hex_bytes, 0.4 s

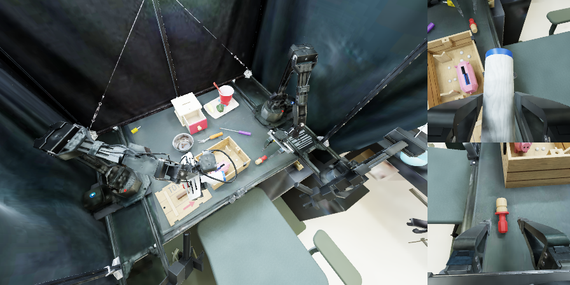R 285 778 406, -64 65 -41, -54 0 84, 45. L -26 577 195, 56 82 15, 26 -1 -96, 39. Camera 837, 0 85 52, 100 0 0

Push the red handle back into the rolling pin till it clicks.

7ED80B80D80180C7F341E800800800800800800FFF
